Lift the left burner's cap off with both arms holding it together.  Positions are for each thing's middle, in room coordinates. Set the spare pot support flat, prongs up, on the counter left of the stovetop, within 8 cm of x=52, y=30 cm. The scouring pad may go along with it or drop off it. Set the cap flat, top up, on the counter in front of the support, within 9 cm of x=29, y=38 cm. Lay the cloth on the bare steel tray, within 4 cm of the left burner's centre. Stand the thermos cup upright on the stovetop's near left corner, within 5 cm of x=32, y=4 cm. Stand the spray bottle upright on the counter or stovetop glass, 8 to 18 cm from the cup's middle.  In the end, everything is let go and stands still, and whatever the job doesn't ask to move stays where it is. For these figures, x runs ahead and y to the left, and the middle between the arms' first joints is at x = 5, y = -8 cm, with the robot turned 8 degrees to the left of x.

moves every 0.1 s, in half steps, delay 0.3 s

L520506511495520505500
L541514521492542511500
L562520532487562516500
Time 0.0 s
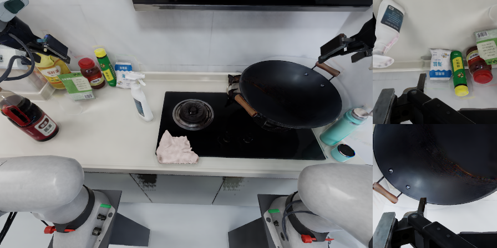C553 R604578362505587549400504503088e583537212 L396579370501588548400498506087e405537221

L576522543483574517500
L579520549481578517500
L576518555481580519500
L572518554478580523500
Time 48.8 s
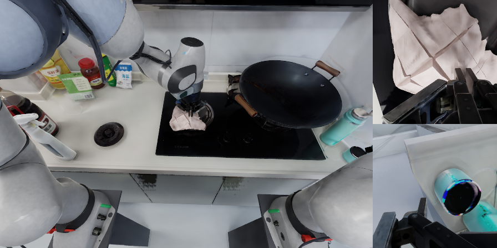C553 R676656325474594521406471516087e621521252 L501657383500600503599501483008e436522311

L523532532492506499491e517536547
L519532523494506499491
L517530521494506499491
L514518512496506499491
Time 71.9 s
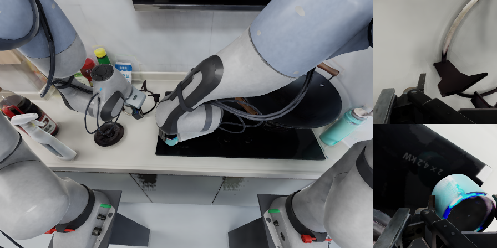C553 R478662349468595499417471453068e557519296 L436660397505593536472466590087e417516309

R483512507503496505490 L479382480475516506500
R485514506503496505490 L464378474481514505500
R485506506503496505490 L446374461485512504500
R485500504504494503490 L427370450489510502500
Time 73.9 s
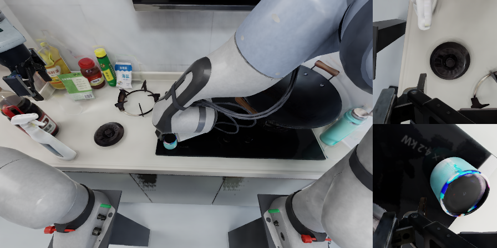C553 R477658354465594502419471449087e558519297 L377597353500600501483499599087e376533234

R646428477494502497500 L440540446500508500500e507544455
R629440476 L473554465500510500500e503534468
R589458474 L497534483502510500500
R555474472 L505512497504510501500
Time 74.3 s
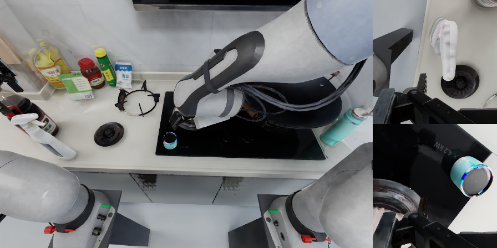C553 R496645356465594502418470450087e573512285 L361601342500600499483501599087e377539226

R529486470 L502492502506508501500
R519494473 L497482504506508501500
R516496474 L495480503506506501500
R514494478 L495480503506506501500
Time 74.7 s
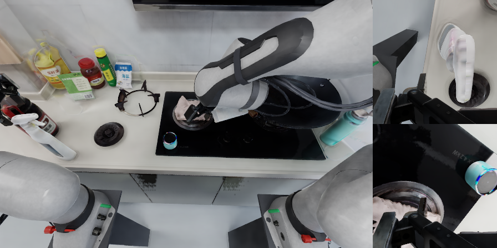C553 R505640356465594502418470451087e581510278 L361608340501600497484503599087e377542223

R510490485 L496482501506506501500
R506490491 L496482499504504503500
R501494494 L496486499
R496498497 L496492497
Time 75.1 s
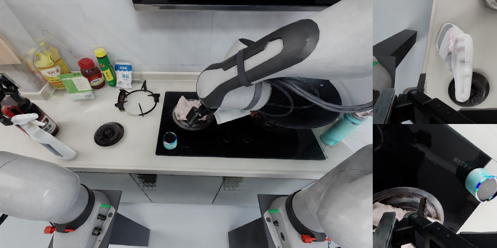C553 R507640353466594500419470450087e582510277 L361607341501600499486501599087e377542223

R494502499 L499498496
R494504501 L499502496
R496504501 L501502496
R497504504 L501502496
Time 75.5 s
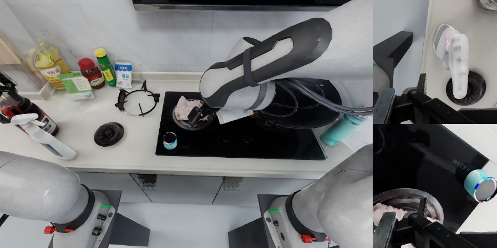C553 R507639352465594500419470450087e584510275 L360605341500600501487499599087e378543222

R499504504 L501502496
R499504506
R497504504
R497504504
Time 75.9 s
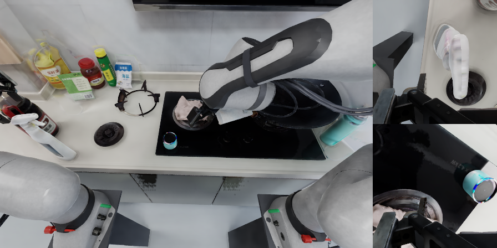C553 R507639352465594500419470450087e584510275 L360605341500600501487499599087e378543222

R497504504
R497504504
R497504504 L500524498500494500486
R497504504 L499548496500488500486
R497502504 L499572496500488500487
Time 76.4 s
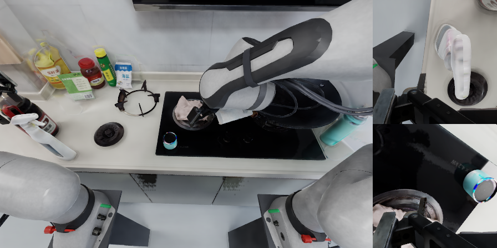C553 R507639352465594499419470451087e584510275 L360605340500600500487500599087e378543222

R497500506 L500590502500488498500
R497498506 L503584507502492498500
R497498506 L503572509502492500500
R497498504 L502546511502494502500
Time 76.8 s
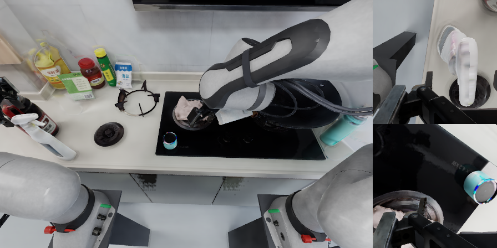C553 R507640352466594499418470451087e583510275 L360611339500600499485501599073e379543221

L500528510502492502500
L498518510504492503460
L498516510504492503460
L498516510504494501460
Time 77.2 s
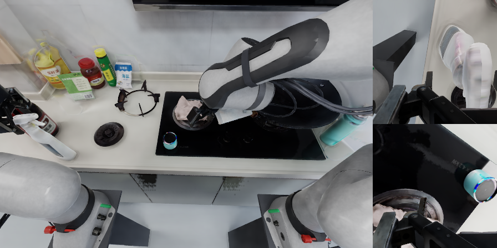C553 R507639352466594500418470451087e583510276 L361618338501600499485501599073e379543221

L500516510504494501460
L501514508502494500460
L502514502500496500467
L502514502500498500467
